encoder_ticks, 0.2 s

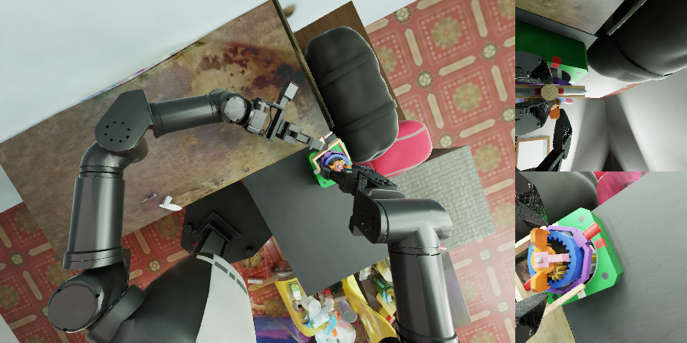R joints 69 -168 -60 -64 61 -62 3, 551 -64 113, 16 15 -98, -68 74 0, 85. L joints 107 137 86 -72 145 32 -15, 564 15 113, 35 -89 -29, -4 -33 94, 18. Camera 416 173 819, -8 -7 -99, 66 -75 0
2834,140,1368,1322,2741,1346,2085,85,3264,3612,3022,1233,3696,2408,1874,18

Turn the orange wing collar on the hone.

2816,152,1363,1306,2730,1335,2093,85,3264,3612,3022,1233,3696,2408,1874,0
